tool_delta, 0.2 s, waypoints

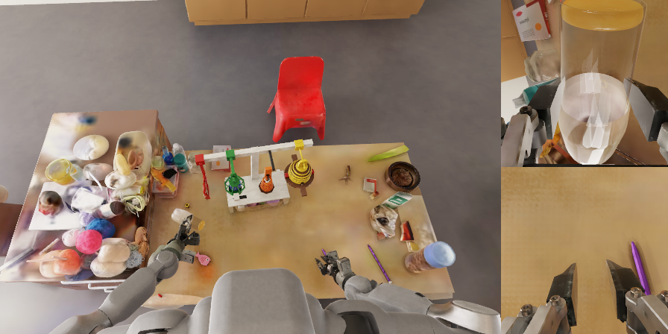R 297 1380 249, -26 82 51, 93 8 35, 29. L -283 1313 404, 14 64 76, -20 77 -61, 53. Camera 1451, -1 89 46, 100 1 0

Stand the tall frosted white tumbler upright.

R466514481499496497499 L501504504492498504490
